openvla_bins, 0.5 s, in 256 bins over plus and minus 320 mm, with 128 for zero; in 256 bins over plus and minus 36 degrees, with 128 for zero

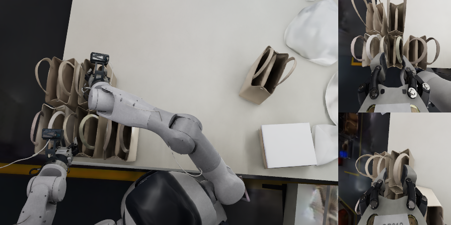R -315 -174 1200, -32 -54 78, 90 8 43, 39. L -385 104 1087, 1 -57 82, 100 1 -1, 41. Camera 1510, 0 -22 -97

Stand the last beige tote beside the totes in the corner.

132 126 119 128 128 128 82 128 128 128 128 128 128 82
